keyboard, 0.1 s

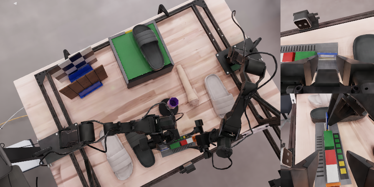R 240 1286 6, -78 59 -19, -23 0 97, 44. L 124 1308 -22, 35 76 -54, -93 20 -32, 35. Camera 1386, 1 98 18, 100 -1 0

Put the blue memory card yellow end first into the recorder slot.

L> d1 f1 k1 j1 x6
